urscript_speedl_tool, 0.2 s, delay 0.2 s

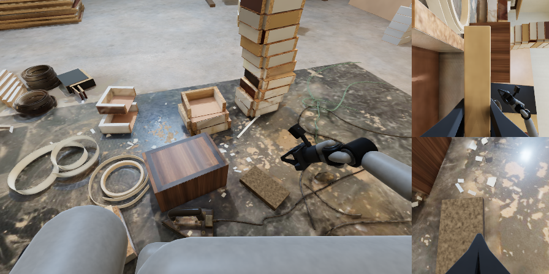R 283 597 460, -56 73 40, 73 20 65, 0. L -362 657 201, 53 11 84, 9 -99 7, 22. Base. Camera 740, 0 72 69, 100 1 0

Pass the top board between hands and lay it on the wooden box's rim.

speedl(in_tool([0.000, 0.000, 0.000, 0.00, 0.00, 0.00]), a=5) # right
rq_move(255) # right
speedl(in_tool([0.002, -0.029, -0.003, 0.03, 0.00, 0.02]), a=5) # left
rq_move(255) # left
set_base([0.000, 0.000, 0.00])
